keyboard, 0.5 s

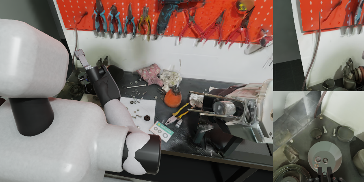R -302 700 781, -42 64 64, 84 1 54, 8. L -457 556 725, 40 27 88, 91 2 -42, 70. Camera 769, 0 72 69, 100 0 0

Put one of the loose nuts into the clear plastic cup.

R> a28 f23 w41 q2 x8
